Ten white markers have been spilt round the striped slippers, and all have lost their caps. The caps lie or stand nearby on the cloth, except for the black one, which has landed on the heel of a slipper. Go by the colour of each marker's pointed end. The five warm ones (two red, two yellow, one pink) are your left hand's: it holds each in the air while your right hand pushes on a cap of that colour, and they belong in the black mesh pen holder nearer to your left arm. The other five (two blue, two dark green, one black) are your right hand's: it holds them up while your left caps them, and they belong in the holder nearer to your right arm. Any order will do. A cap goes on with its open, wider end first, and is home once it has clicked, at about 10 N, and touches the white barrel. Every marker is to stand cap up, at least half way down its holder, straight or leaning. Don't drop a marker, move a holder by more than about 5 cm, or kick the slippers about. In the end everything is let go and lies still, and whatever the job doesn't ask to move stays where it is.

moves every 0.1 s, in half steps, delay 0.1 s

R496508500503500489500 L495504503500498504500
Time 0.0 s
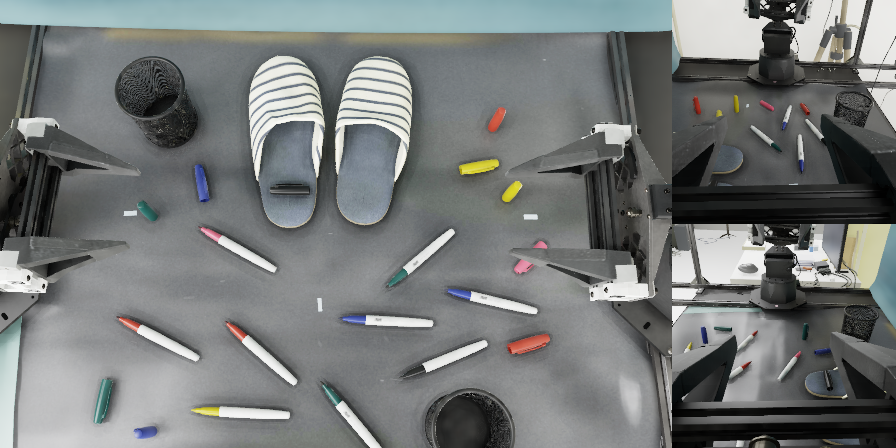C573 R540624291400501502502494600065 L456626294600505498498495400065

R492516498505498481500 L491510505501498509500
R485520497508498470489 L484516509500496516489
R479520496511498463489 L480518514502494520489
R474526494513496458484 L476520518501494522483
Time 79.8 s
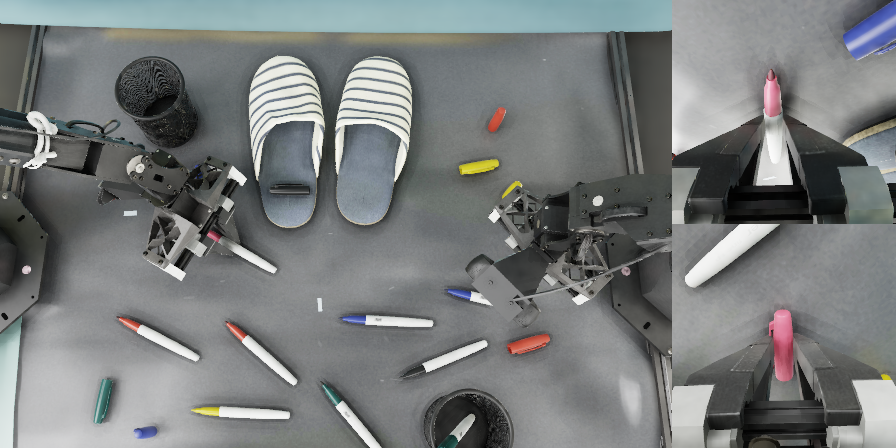C573 R566696296503600498434503575011 L466695301536590477551501586010

R487448498504502514490 L502458503503516489491
R479438496503504521490 L505448501511524482491
R476432495503504526490 L507446500513530479491
R472430491503504529490 L509448495517534477491
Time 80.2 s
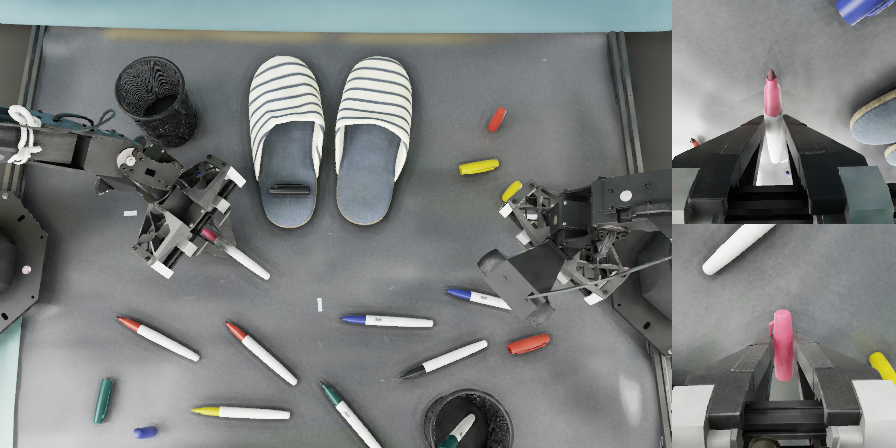C573 R566687295495600500436497577011 L467688300540589475563493577010

R471430489503504529490 L508448491517536477491
R464430486503504529490 L506450487518536478491
R463428484501504530490 L506452483518536478491
R460428484499502531490 L509454479520536479491
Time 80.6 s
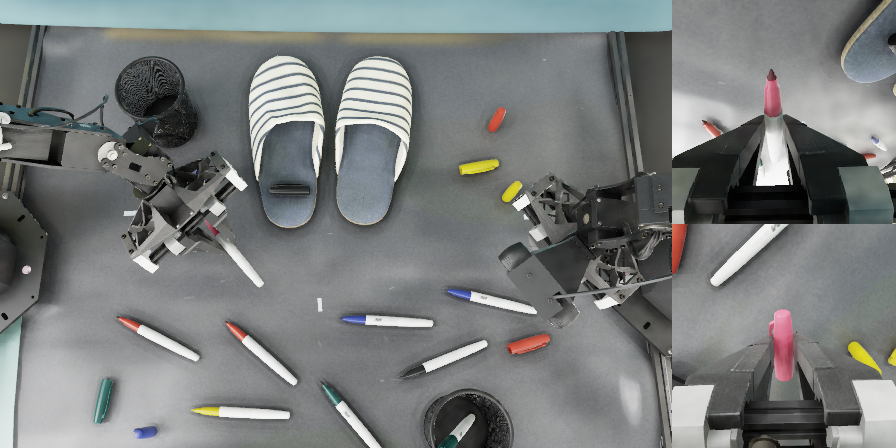C573 R563679293482598501440488579011 L468682298544586475576479562010

R460430484498500529490 L509456479520536479491
R458432480498500529490 L509458476520536479491
R457432478496502530490 L512456477522536478491
R454430476496502530490 L515456478524536477491
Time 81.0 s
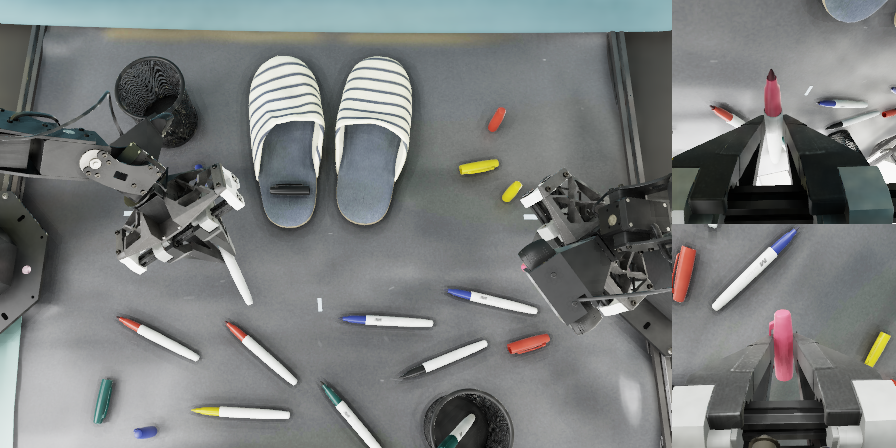C573 R558669290468595500443481580011 L469676294548584474584464540010

R452430477495500531490 L518454476523536475491
R451430475495500531490 L521454476523536475491
R451430475493500532490 L523454475524534474491
R449432472492500530490 L523456473526534473491
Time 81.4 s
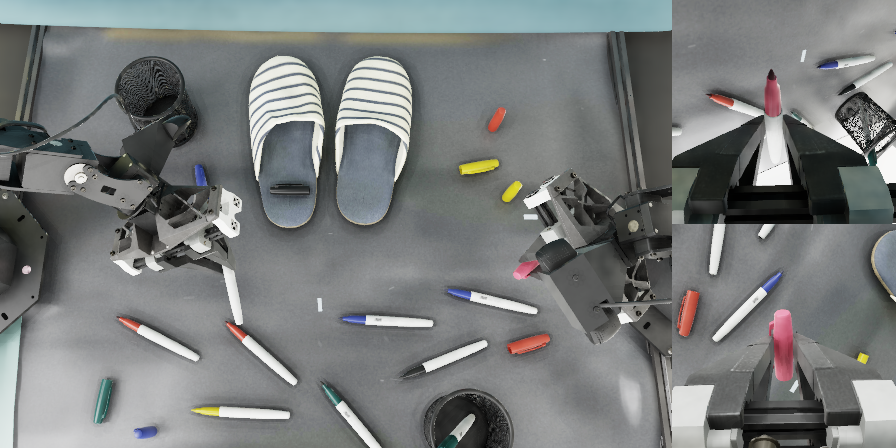C573 R552660286455589497447476581011 L470670289552581474585450515010

R449430472490500531490 L523456473526534473491
R448430470490500531490 L523456473526534473491
R448430470489502532490 L523458473527534475491
R447432468488502530490 L526456473526532473491
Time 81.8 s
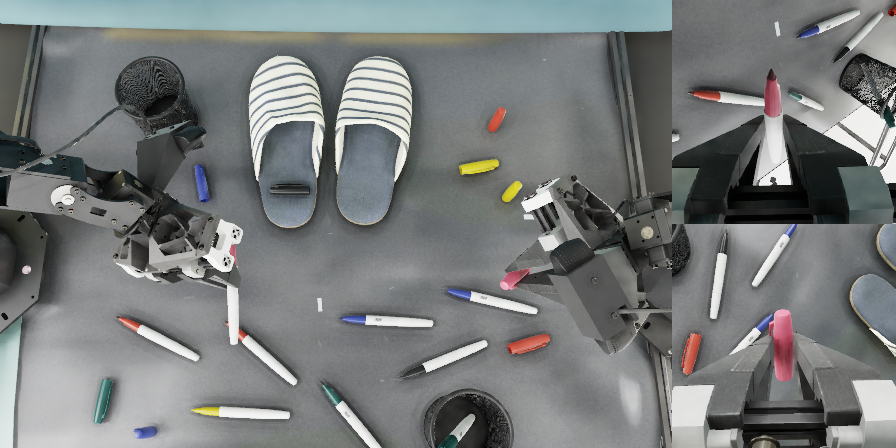C573 R545652281442581493452473583011 L473665283557578474577438485010

R447430468488500530490 L527456471528532472491
R447432468488500530490 L528456472528532472491
R446434467485500530490 L529456470528532472491
R446436467485500530490 L529458470528532472491
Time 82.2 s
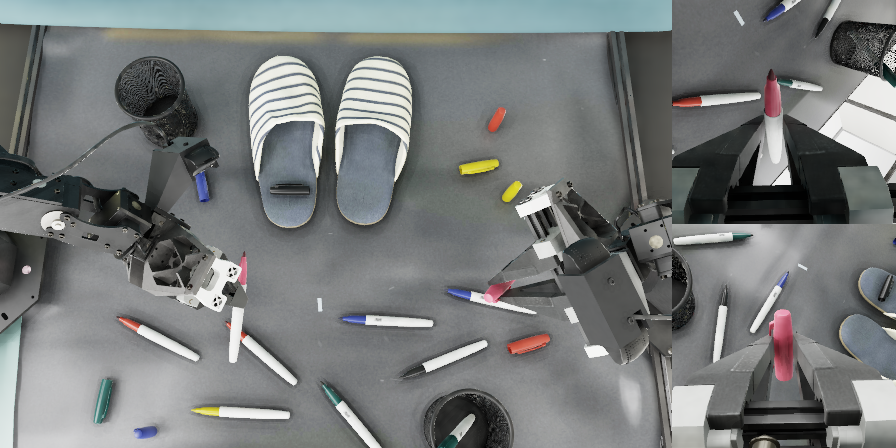C573 R539645277432572488456472585011 L476661277561575474565434463010

R444434468485500530490 L529458470530530471491
R445434465484500528490 L529458470530530471491
R444436463482500529490 L528460468530530471491
R445436465482500529490 L529460470529530470491
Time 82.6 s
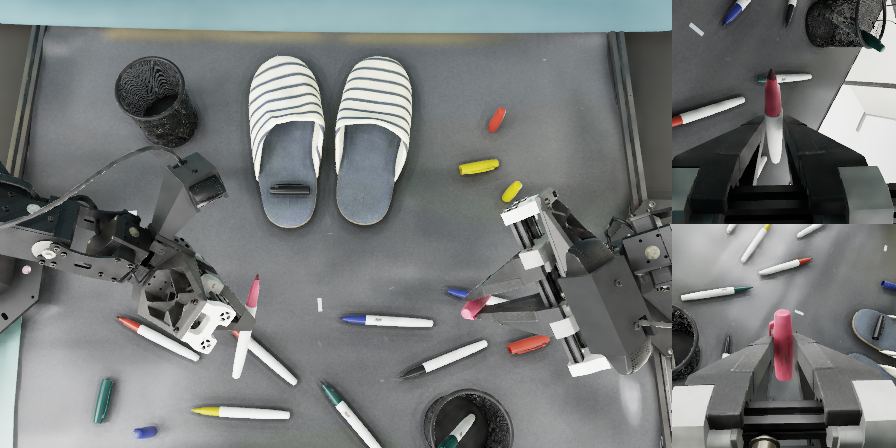C573 R531638272423562483460474588011 L479657271566571473547434441010

R445434465482500529490 L530462469530530471491
R444436463482500529490 L530464469530528471491
R446436462480500530490 L529466467530528471491
R445438460480500530490 L531464466531528470491
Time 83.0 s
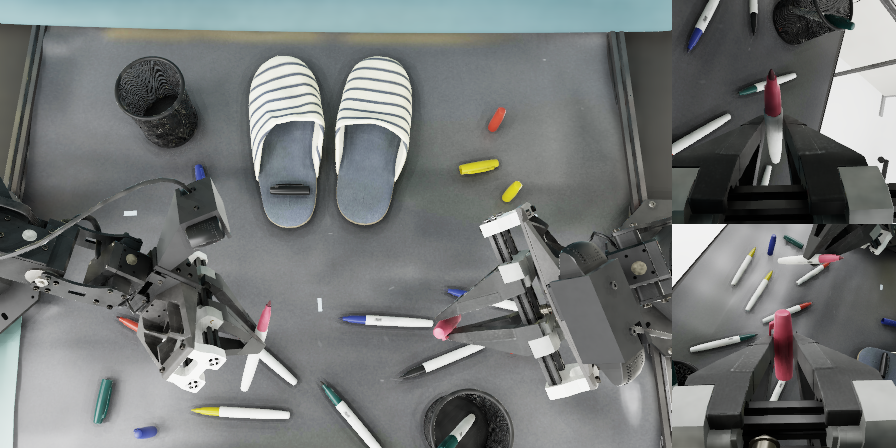C573 R523632266416549478464478591011 L483652265571565473525441424010

R446438462479498528490 L532464468531528470491
R445438460481498527490 L534464467530528471491
R444436463479498528490 L532462468530528471491
R444438463479498528490 L532462468530526469491
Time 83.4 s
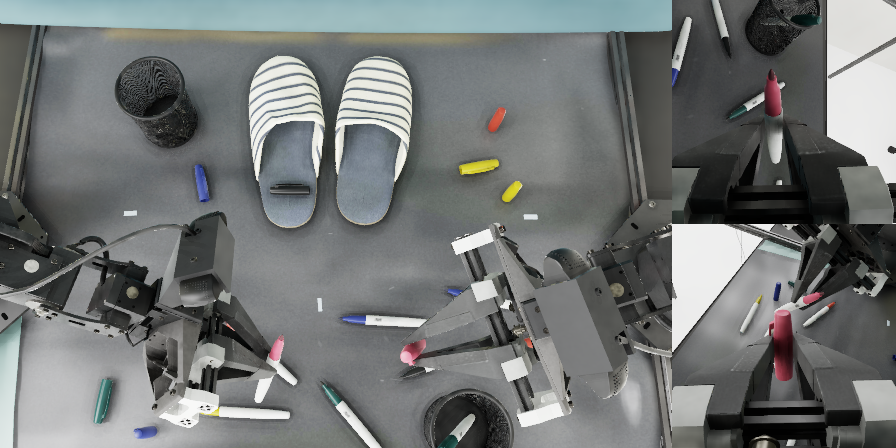C573 R514626260411536474466484593011 L487649259575560471503454411010

R445440460479498528490 L534460467530526469491
R445444460478498529490 L536462466530526469491
R448446463479498528490 L534464471527524471491
R462452474485498522490 L527468480519516477491
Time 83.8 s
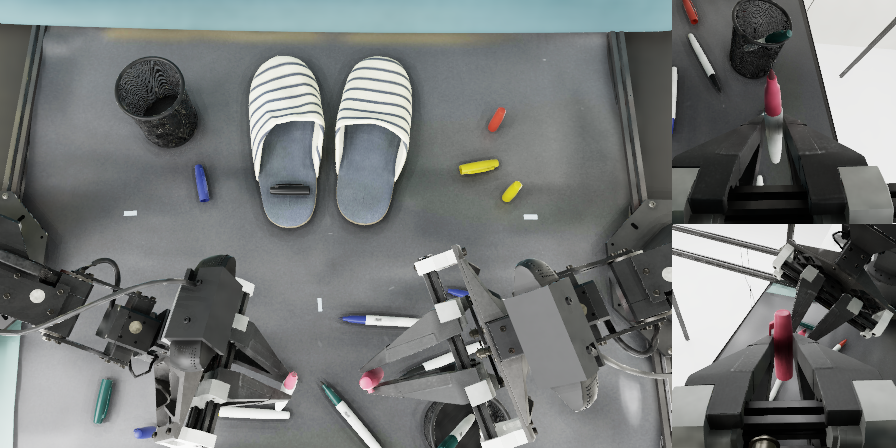C573 R505622255407523470467491594011 L491646254578554470482473405010

R466456478486498520490 L523468484516514479491
R469460479488498519490 L523470487516512479491
R472460479488498519490 L523472487514510480491
R477460481489498518490 L520472486512510481491
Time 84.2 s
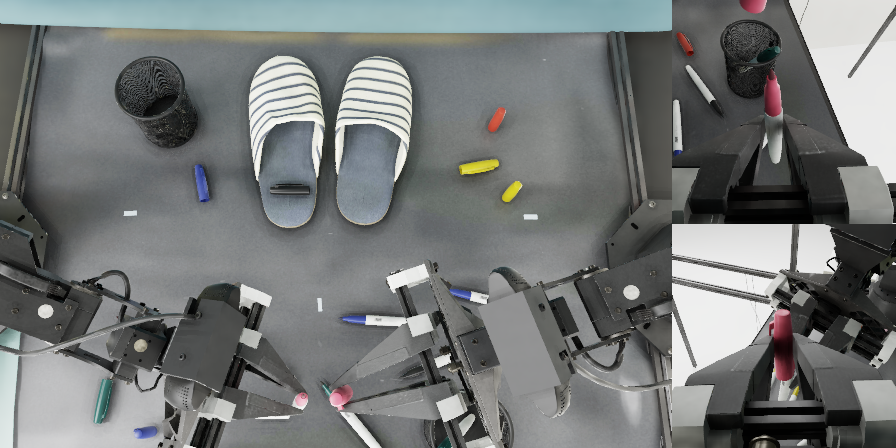C573 R499621251406513468468496595011 L494644251581550468471486405010

R485462486492498514490 L516474491508506486491
R486464487492498514490 L515474494506504487491
R484466488492498514490 L514474492508504486491
R483468487490498515490 L517472493509506483491
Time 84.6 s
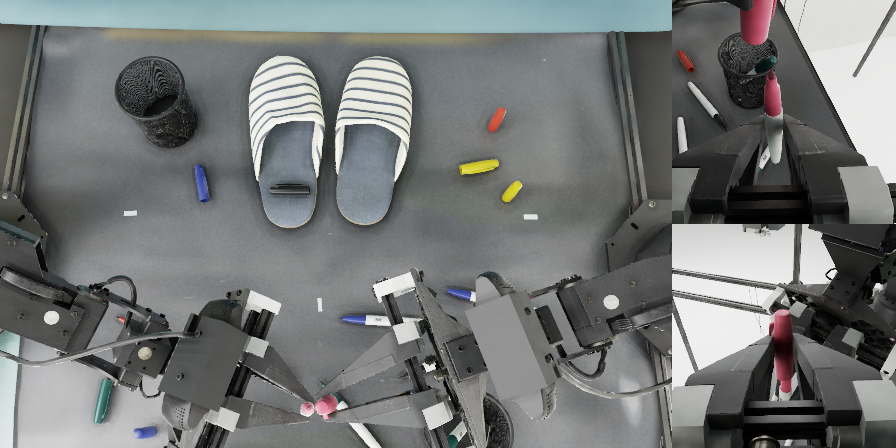C573 R497620250406510468468498595011 L495643250581548467466492406010

R483468487491498517490 L518472492509506483491
R489466488493498516490 L513474495505502488491
R493464492495500512490 L510476497499500491491
R497464490496498509490 L508478498498498492491
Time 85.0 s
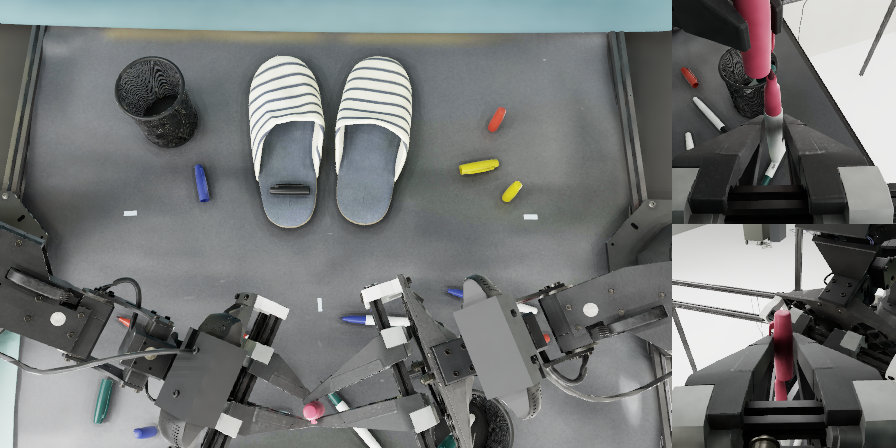C573 R495621249405505468468501595011 L497642249582546466462500407010

R496462493496498509490 L508478498498498492491
R497464495499498510490 L506480499497498495491
R499466494499498510490 L506480499497496495491
R498472497500500507490 L504484500
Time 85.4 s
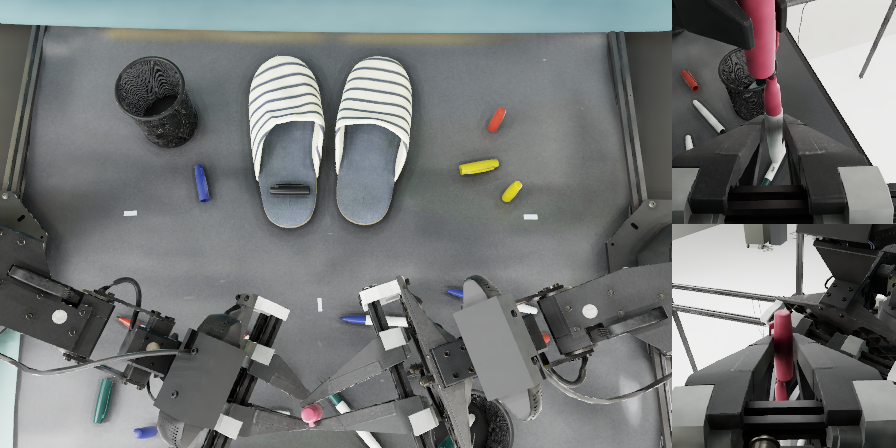C573 R494619249406503467467501595011 L497641249583545466462499407010

R501480497 L504486500
R501484497 L503490501
R503492501 L500492500
R503494501 L500494500
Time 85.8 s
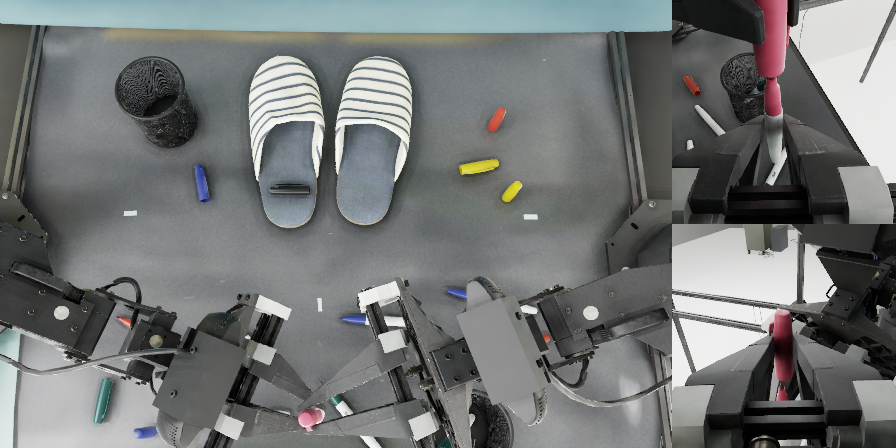C573 R494617248406502467467500594011 L498640249583544466463500407010

R503494501 L499494498
R503496501 L500496500
L497496499
L500494500
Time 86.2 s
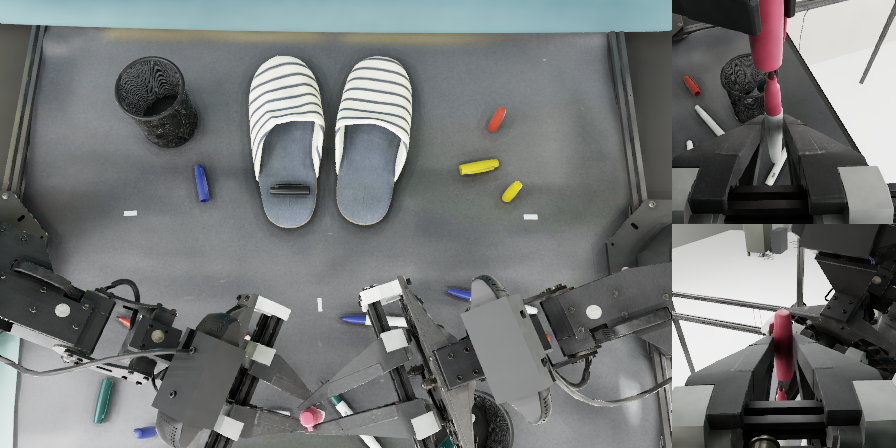C573 R494616248405501467467500595011 L498640248584543466463499407010

hold
hold
hold
hold
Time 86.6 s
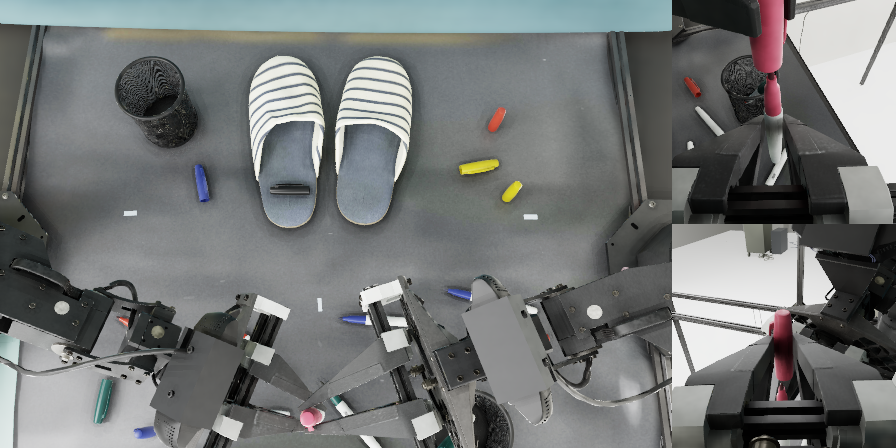C573 R495616248405501467467500595011 L498640248584543466463499407010

hold
hold
hold
hold
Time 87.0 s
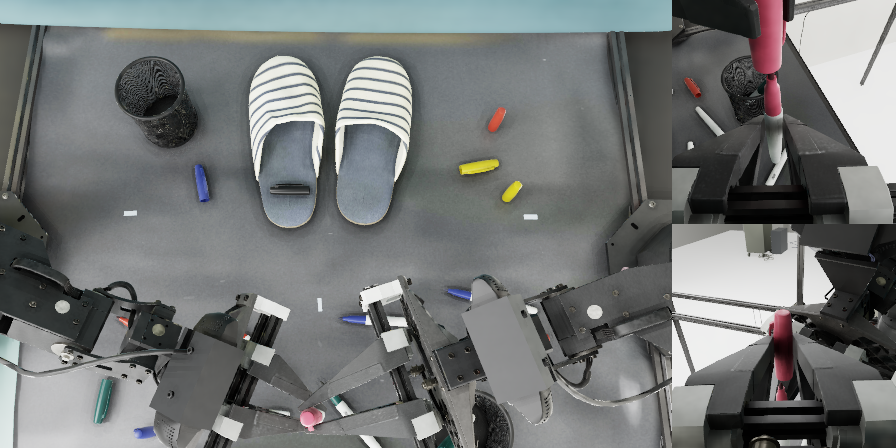C573 R495616248405501467467500595011 L498640248584543467463500407010

hold
hold
hold
hold
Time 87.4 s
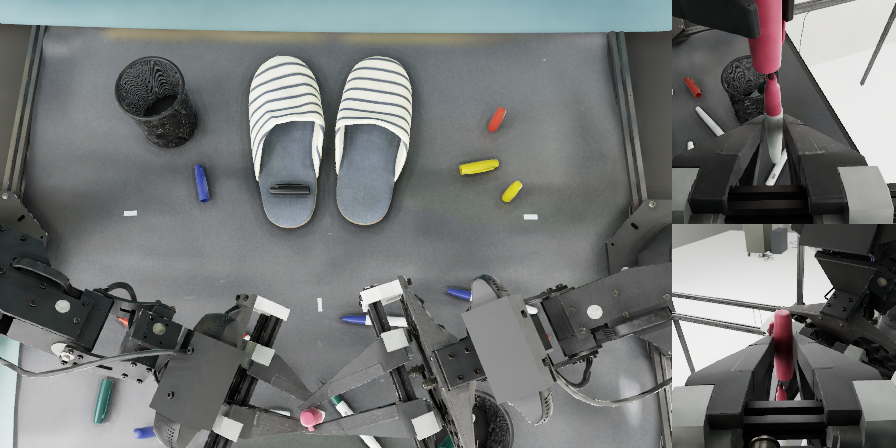C573 R495616248405501467467500595011 L498640248584543467463500407010

hold
hold
R502498499
R507492496
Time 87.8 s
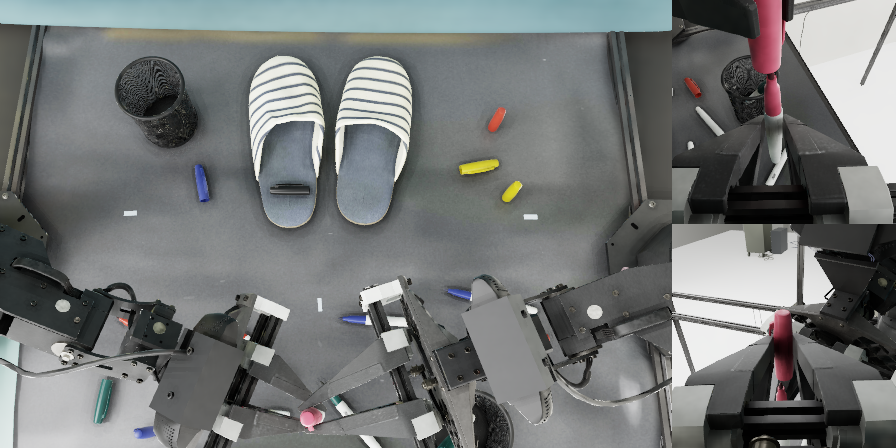C573 R495616248405501467467500595011 L498640248584543467463500407010

R507496496
R504498495
R502502499
R502504499
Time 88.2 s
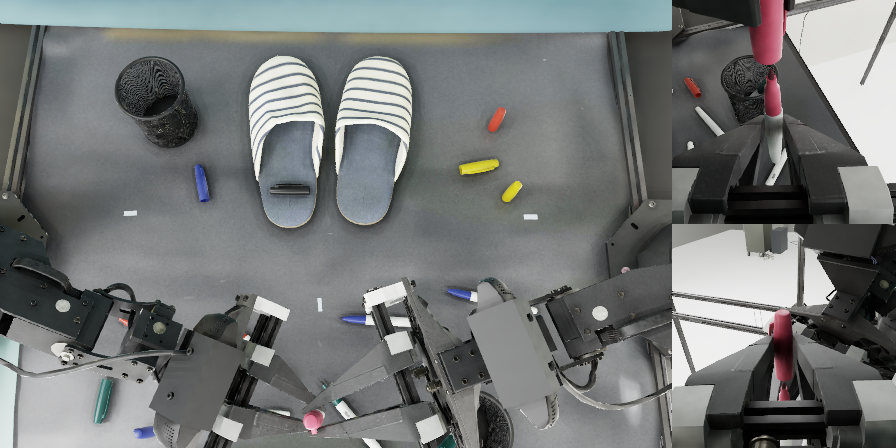C573 R495616248405501467467500595011 L498640248584543467463500407010

R500508500
R500510500
R500514500
R500516500
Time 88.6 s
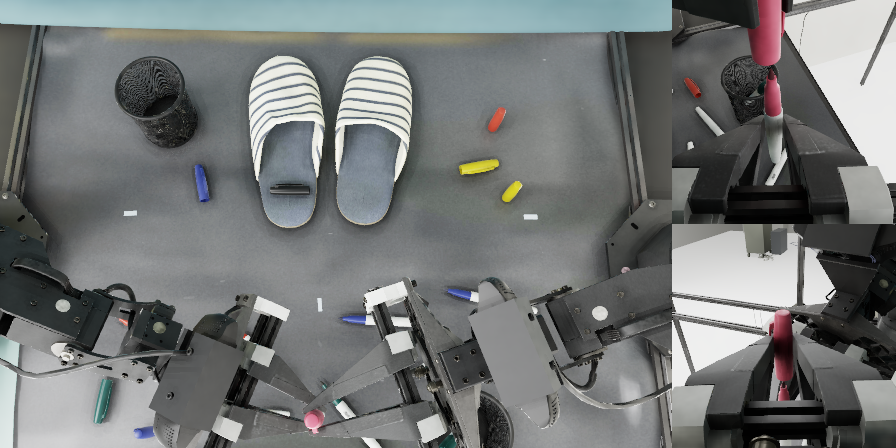C573 R495616248405501467467500595011 L498640248584543467463500407010

R500520500
R499522498
R497530499
R496538498
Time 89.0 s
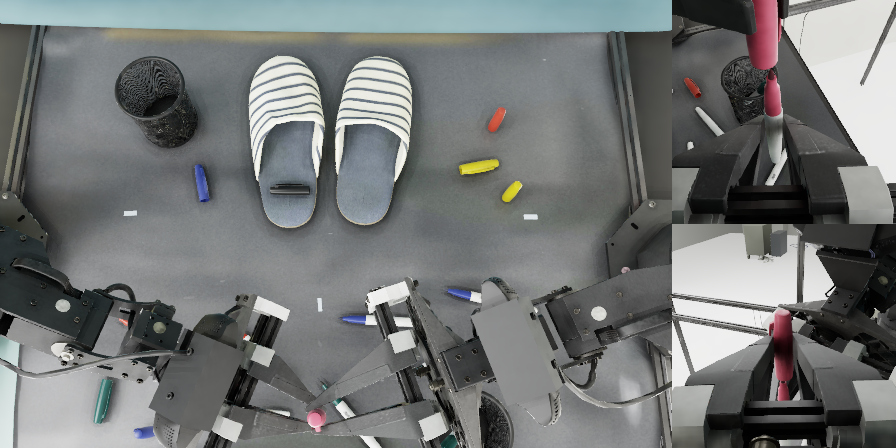C573 R496617248405500468468500595011 L498640248584543467463500407010

R496538498
R495540499
R496540498
R496540498 L498500501
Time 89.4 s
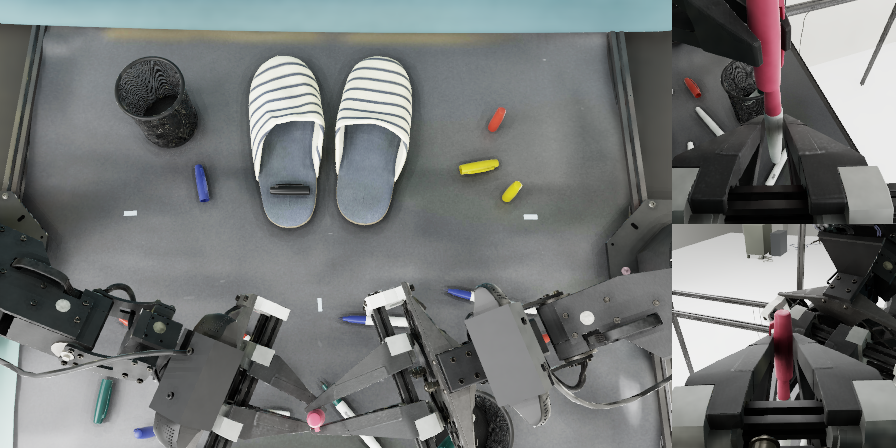C573 R495621248405499467467499595011 L498640248584543467463500407010

R498544501 L500500500
R498546501500500493490 L500496500
R500538500 L500492500
R498534501 L499492498
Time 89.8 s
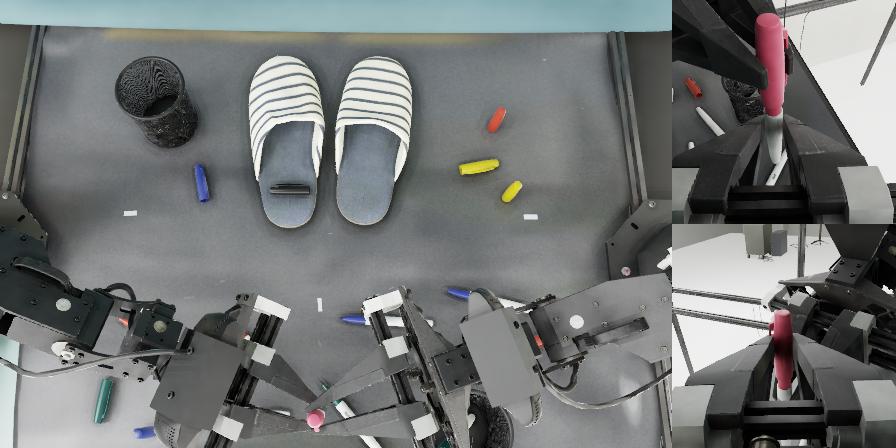C573 R495625248405500467467499595011 L498639248584543467463500407010

R498534501 L497490499
R498532501 L499488498
R498530501 L500486500
R498528501 L500486500
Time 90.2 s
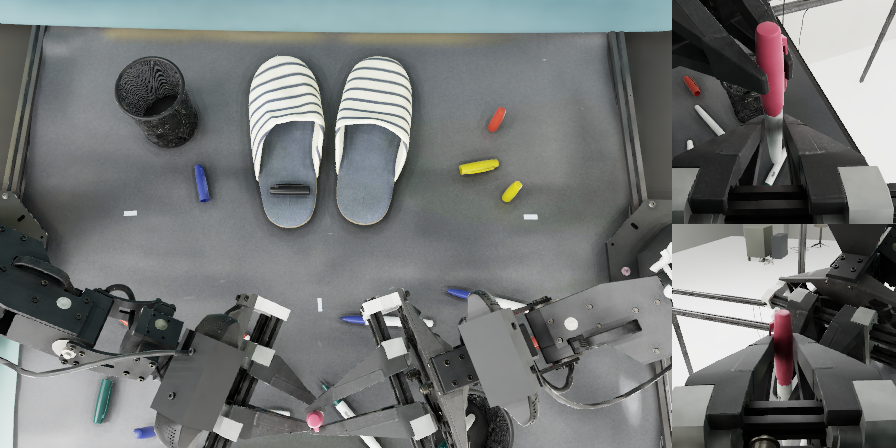C573 R495626248406498467467499594011 L498640248583544466463500407010

R501528502 L501484502
R501526502 L503484501
R498528501499500494490 L502484499
R498524501 L502486499
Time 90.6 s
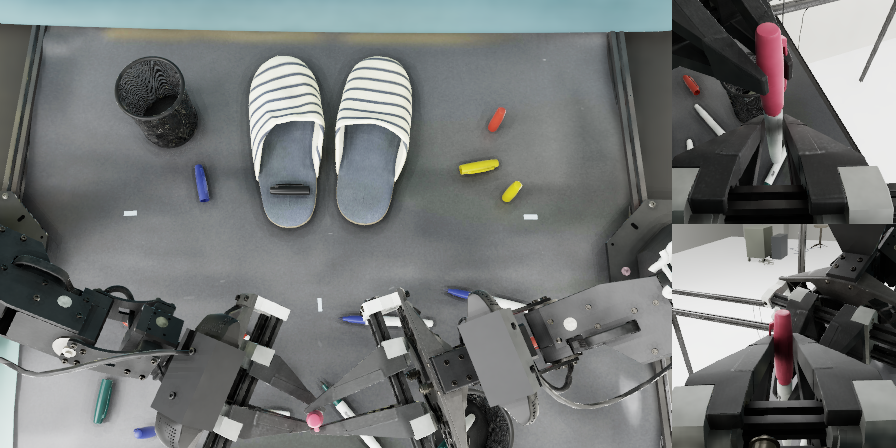C573 R495626248406498467467500594011 L497640248583545466462499407010

R499522503 L502486499
R501518502 L503486501
R502512499 L501490502
R500510500 L501488502
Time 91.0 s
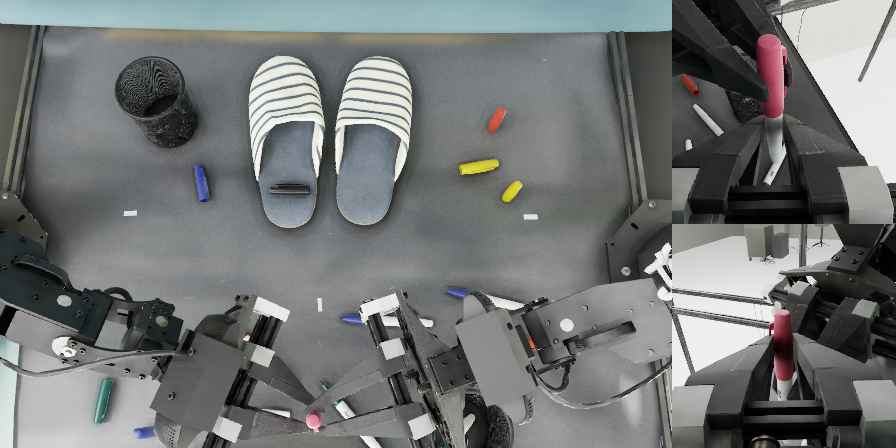C573 R495627247406498467467500594011 L497640248583544466462499407010

R501512502 L501490502
R501510502 L501490502
R500512500 L501490502
R500512500 L503490501
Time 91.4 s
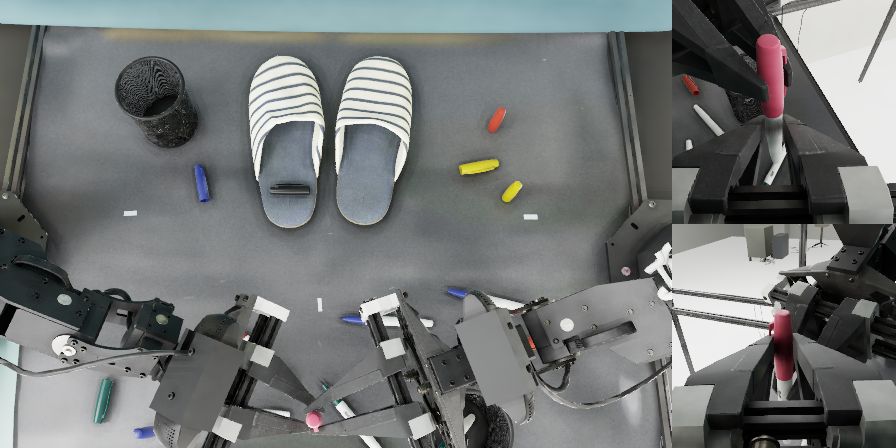C573 R495627248406498467467500594011 L497640248583544466462499407010

R500512500 L503494501
R502510499 L502494499
R500510500 L499496498
R502512499 L500496500
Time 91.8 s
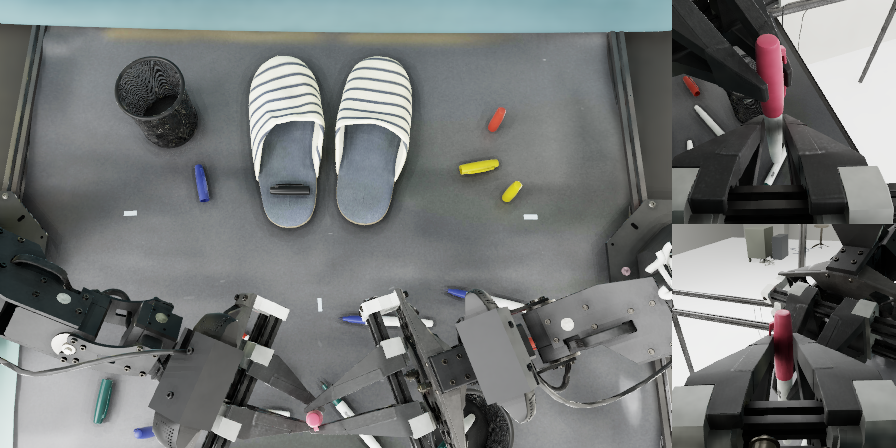C573 R495627248406498467467500594011 L497639248583544466463499407010

R500512500 L502496499
R500514500 L502496499
R500516500
R500514500
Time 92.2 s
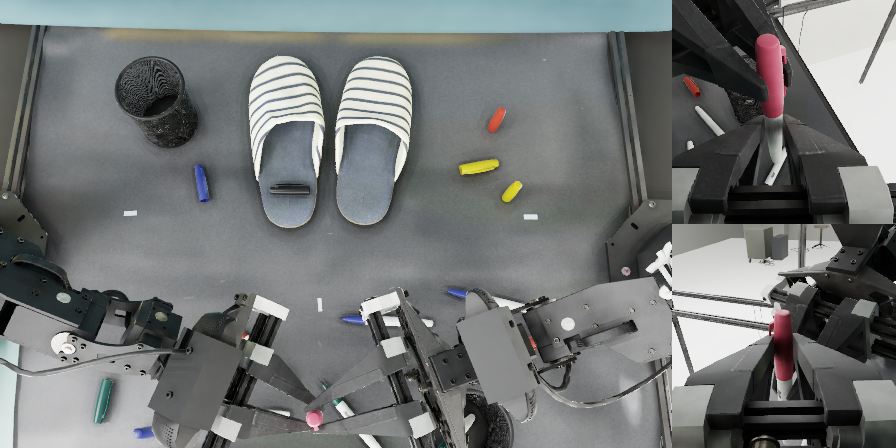C573 R495626248406498467467500594011 L498639248583544466463499407010

R500494500
R500474500
R500478500
R499490498 L497504499
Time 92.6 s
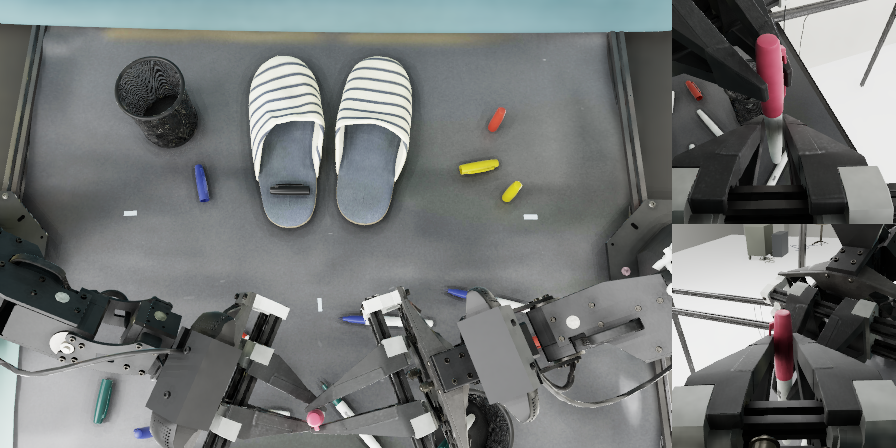C573 R495625248406500467467501594011 L498638248584542466463500407010

R499494498 L496512498
L496512498
L497512499
R499496498 L497512499
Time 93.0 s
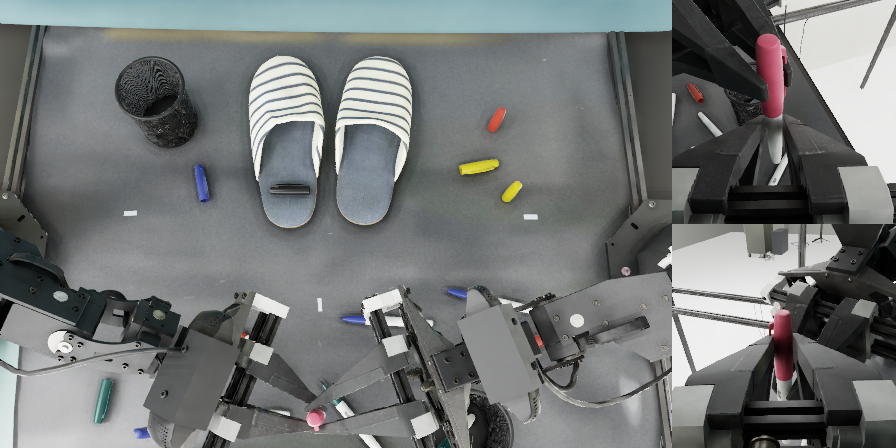C573 R495624248406500467467501594011 L498637248584542466463500407010

L496510498
R499496498 L497510499
R499496498 L499510498
R499496498 L497508499
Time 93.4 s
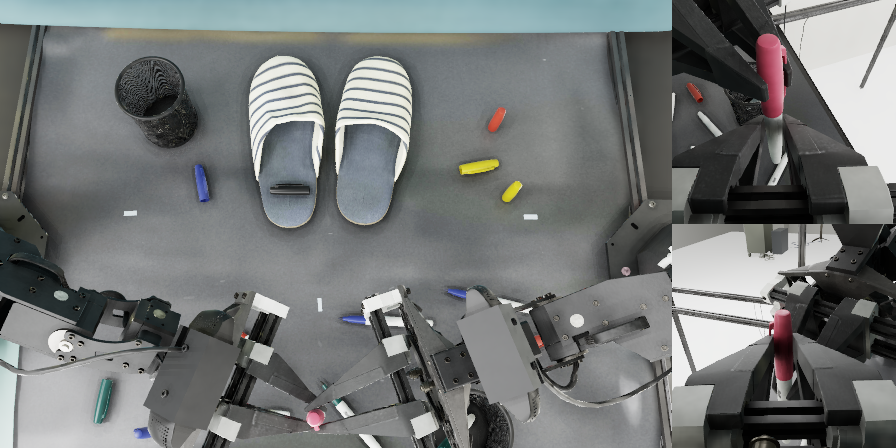C573 R495624248406500467467501594011 L498637248584542466463500407010

R499496498 L497508499
R499496498 L497508499
R499496498 L499508498
R499496498 L499508498
